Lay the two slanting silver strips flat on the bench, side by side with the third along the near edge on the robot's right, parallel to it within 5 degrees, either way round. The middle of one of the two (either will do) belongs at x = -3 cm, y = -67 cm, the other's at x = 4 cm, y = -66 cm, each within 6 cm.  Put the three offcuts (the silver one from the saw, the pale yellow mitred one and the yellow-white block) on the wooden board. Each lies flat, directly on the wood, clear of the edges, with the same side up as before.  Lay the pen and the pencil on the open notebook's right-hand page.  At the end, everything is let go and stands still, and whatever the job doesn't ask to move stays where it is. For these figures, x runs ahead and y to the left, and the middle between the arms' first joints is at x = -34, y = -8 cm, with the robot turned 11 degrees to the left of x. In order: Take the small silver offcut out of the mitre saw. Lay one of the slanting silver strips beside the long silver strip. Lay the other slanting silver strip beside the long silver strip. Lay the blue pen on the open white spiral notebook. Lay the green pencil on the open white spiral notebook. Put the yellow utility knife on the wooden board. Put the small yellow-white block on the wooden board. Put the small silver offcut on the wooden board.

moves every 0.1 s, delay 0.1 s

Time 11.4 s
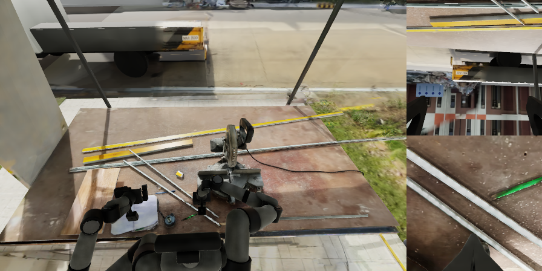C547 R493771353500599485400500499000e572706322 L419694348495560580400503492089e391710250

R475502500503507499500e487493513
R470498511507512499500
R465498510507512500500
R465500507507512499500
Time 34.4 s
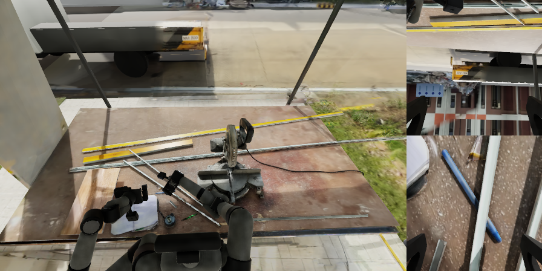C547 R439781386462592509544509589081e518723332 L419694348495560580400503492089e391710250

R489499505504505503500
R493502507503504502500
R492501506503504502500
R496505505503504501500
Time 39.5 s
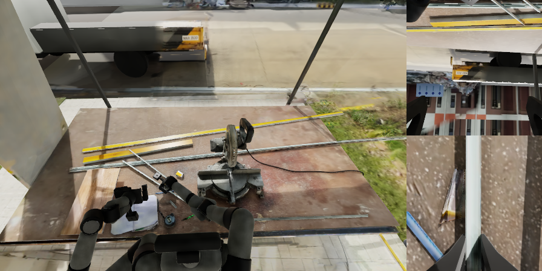C547 R427794395460588525554501584012e503723329 L419694348495560580400503492089e391710250

R505438500502497502490
R511440499502495504490
R520447496500493504490
R525453495500492504490
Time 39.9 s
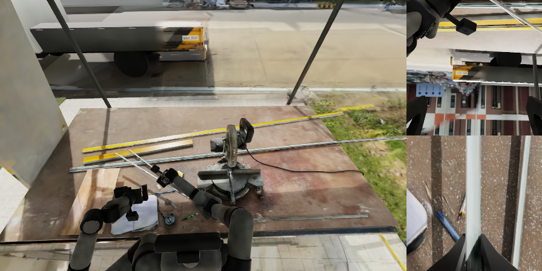C547 R428769395453585524550503587012e511723331 L419694348495560580400503492089e391710250

R524449494500492505490
R524447494500492505490
R526447496500492506490
R527448497500491506490
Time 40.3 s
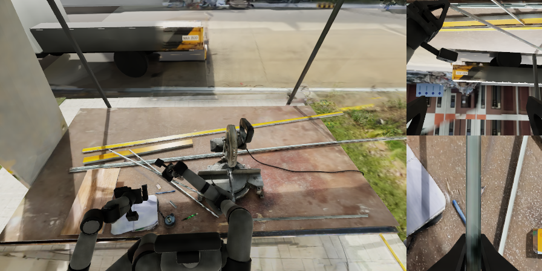C547 R436747392443580517538507592012e525719336 L419694348495560580400503492089e391710250

R528449495499491506490
R528447495499492507490
R527447495499492507490
R527448494499491507490e535466503
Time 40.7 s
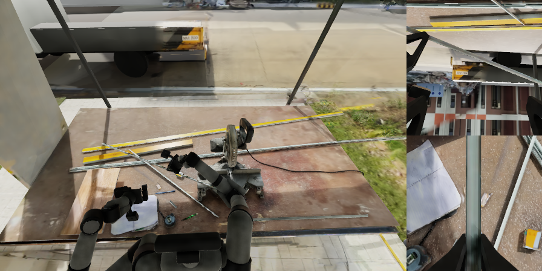C547 R446725391432573508525512596012e539710339 L419694348495560580400503492089e391710250

R528449494499492507490e535466501
R531447496500493506490
R519469497500496503490
R507491498
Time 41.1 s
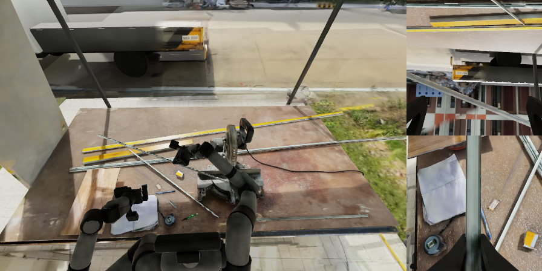C547 R457705389425566500514516598012e551699340 L419694348495560580400503492089e391710250

R499502497
R498502497
R498501497
R499501497
R499501498
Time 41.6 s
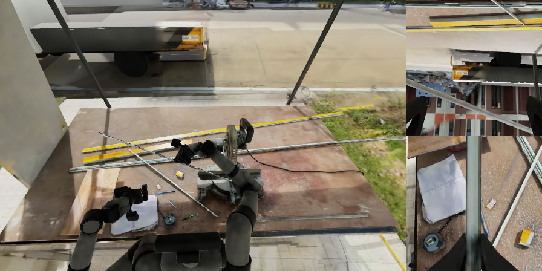C547 R458704390425566500514516598012e553697340 L419694348495560580400503492089e391710250

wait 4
R515481497500498504490
R530462494499497507490
R545455500501501507490
R547461499502502506490
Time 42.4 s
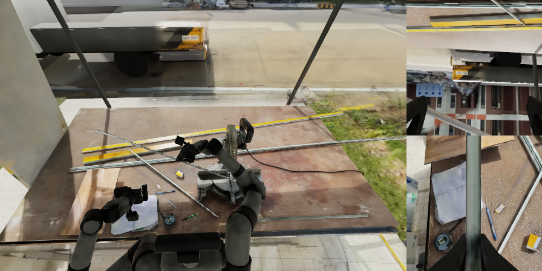C547 R464695387420560495508519598012e558695338 L419694348495560580400503492089e391710250

R541474495502502505490
R538484499501504503490e527495482
R535488498500505503490e525496482
R526490501502505502490
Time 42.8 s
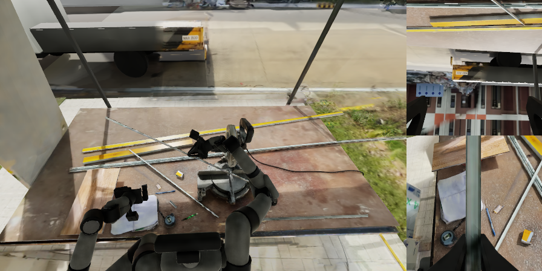C547 R481682385416553497509519598012e569693332 L419694348495560580400503492089e391710250

R527493502503506502490
R531495500502506502490
R539493502503508502490
R527497501502506501490e517499482
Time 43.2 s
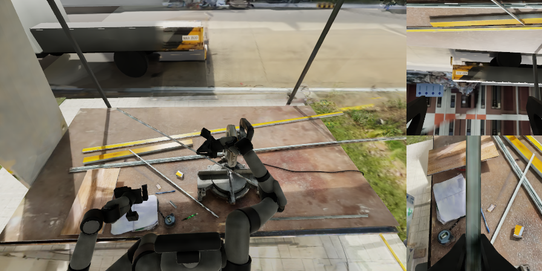C547 R491679385414551505515515598012e575694327 L419694348495560580400503492089e391710250

R526500499502506501490e518500480
R534501501503509501490
R542500502504511501490
R527504501502507501490
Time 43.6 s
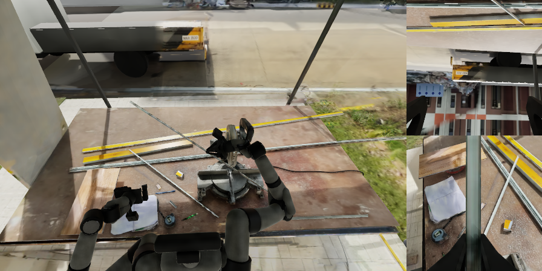C547 R505677384413547516524511596012e583696318 L419694348495560580400503492089e391710250

R526506500502507500490
R532505499503509500490e512509476
R539505500504512500490e513510471
R527508501502509500490
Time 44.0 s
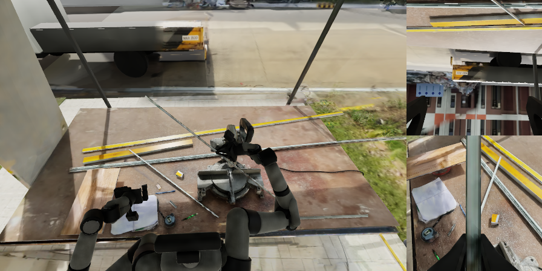C547 R515677384414545526533508594012e586701311 L419694348495560580400503492089e391710250

R526508501502508500490
R532506500504510500490
R539506500504512500490
R525509500501507500490e504507481
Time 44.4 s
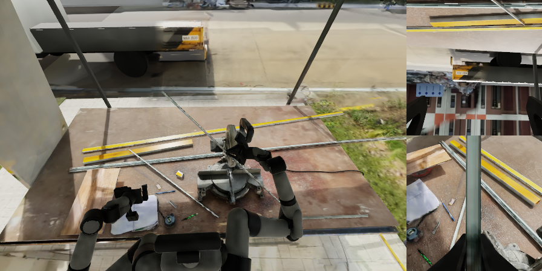C547 R528679384419542540545503589012e588706303 L419694348495560580400503492089e391710250

R525508500502507499490e504506480
R534506500504510499490
R541507501504513499490
R526508500502508500490
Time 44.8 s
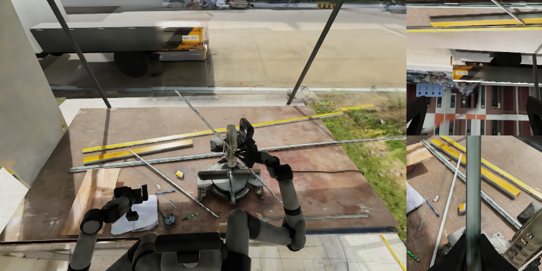C547 R539681384424542550555498584012e589710295 L419694348495560580400503492089e391710250

R527505500503508500490
R534504499504509500490e499508480
R541505499504511500490e498509478
R529508501501508500490
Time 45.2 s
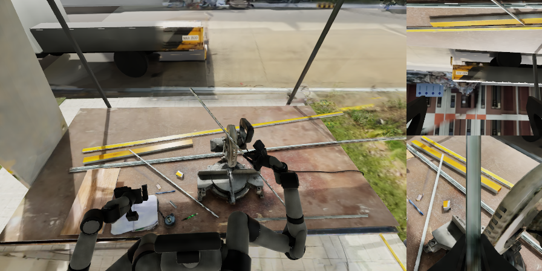C547 R550683383430539560563494577012e588715289 L419694348495560580400503492089e391710250

R529506501503509499490
R535503499505510498490
R542505498504512499490
R530505499502508500490
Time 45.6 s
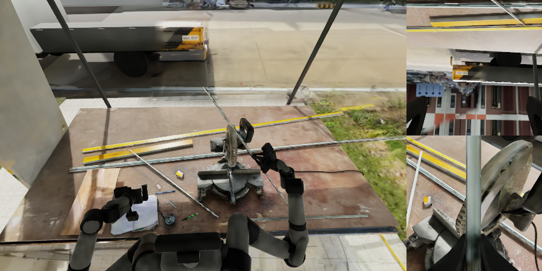C547 R562686384439537570572489569012e588718283 L419694348495560580400503492089e391710250

R529503499503508500490e498503486
R535503498504510499490e498504484
R544507498504513498490
R530505499503509498490
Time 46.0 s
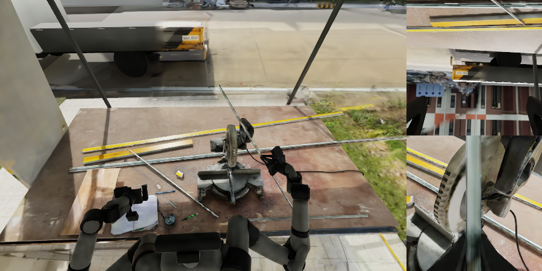C547 R574688383447535577579486560012e586721278 L419694348495560580400503492089e391710250

R532503499503509499490
R538503498504511498490
R546504497504513498490
R532504498503510499490
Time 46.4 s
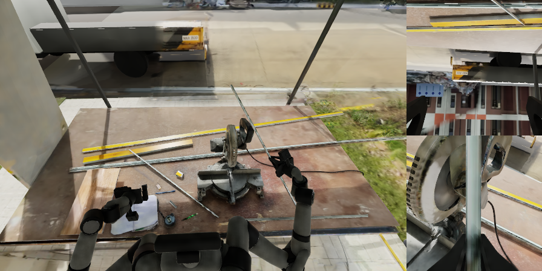C547 R586690384457533584584482551012e585723275 L419694348495560580400503492089e391710250

R532504498503510498490
R537504496503512497490
R544506495503514497490
R533504496503510498490
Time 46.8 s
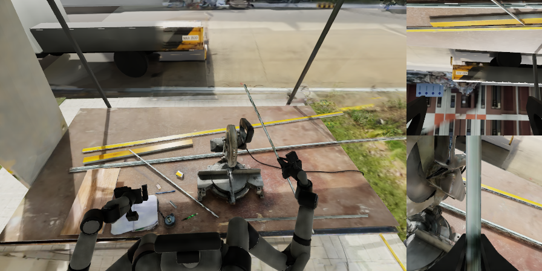C547 R598692384469531590589478539012e584725273 L419694348495560580400503492089e391710250

R531505496502510498490
R536508495501513498490
R543511494501516498490
R529508496501510499490
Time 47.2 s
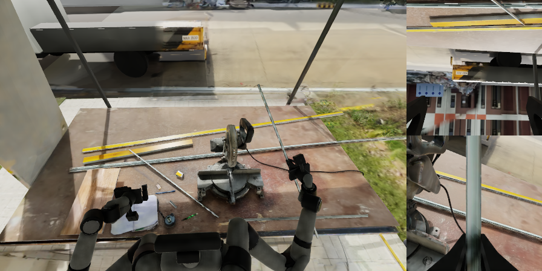C547 R610695383483529594593474525012e583726272 L419694348495560580400503492089e391710250

R526510496500510499490
R533512494500514498490
R536513493500515498490
R534518492498516500490e499501496
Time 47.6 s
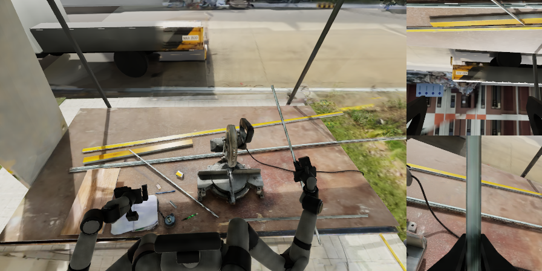C547 R621698382498529596595471511012e582727271 L419694348495560580400503492089e391710250

R535520491497519500490
R526517492497514500490
R523518492496514501490
R529521489496519501490
